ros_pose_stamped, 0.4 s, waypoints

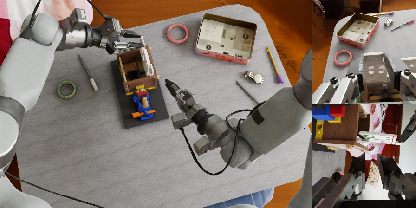R 501 -82 224, 90 37 -25, 23 9 97, 20. L 637 -30 275, 0 -83 -56, -100 1 0, 27. Camera 106 63 1254, 31 -9 -95, -26 -97 0
right_pose: {position: {x: 0.5015, y: -0.0823, z: 0.2244}, orientation: {x: 0.440, y: 0.656, z: 0.509, w: 0.342}}
right_gripper: {position: 0.0196}
left_pose: {position: {x: 0.6369, y: -0.0299, z: 0.2746}, orientation: {x: 0.623, y: -0.628, z: 0.330, w: 0.329}}
left_gripper: {position: 0.0274}

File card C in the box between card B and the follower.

right_pose: {position: {x: 0.5015, y: -0.0823, z: 0.2243}, orientation: {x: 0.440, y: 0.656, z: 0.509, w: 0.343}}
right_gripper: {position: 0.0192}
left_pose: {position: {x: 0.6363, y: -0.0289, z: 0.2631}, orientation: {x: 0.623, y: -0.630, z: 0.329, w: 0.328}}
left_gripper: {position: 0.0000}
